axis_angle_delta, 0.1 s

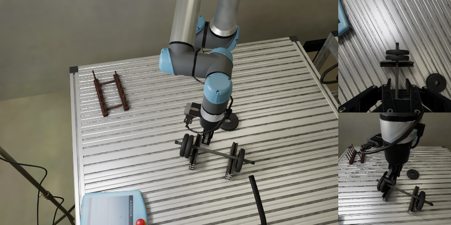R 519 -72 158, 0 0 -100, -87 50 0, 40. Camera 997 -316 1126, -53 12 -84, 22 98 0

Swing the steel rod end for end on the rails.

position: 0.0 0.0 -2.1; rotation: 0.48 0.75 -0.46 0.2; gripper: 4.0
